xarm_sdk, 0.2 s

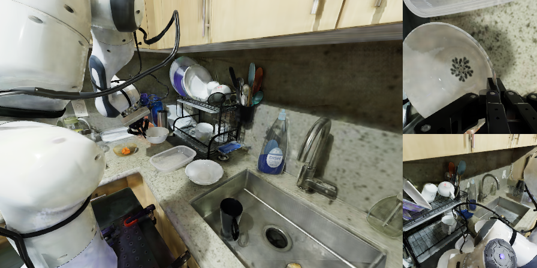R 376 477 124, 38 0 -92, -92 10 -38, 4. Camera 56 -327 507, 63 66 -41, 73 -68 2
arm.set_servo_cartesian([376.0, 476.7, 123.9, -157.5, 2.0, -95.4])
arm.set_gripper_position(38)

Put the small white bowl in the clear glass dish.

arm.set_servo_cartesian([375.6, 424.5, 140.5, -157.5, 0.2, -100.0])
arm.set_gripper_position(0)
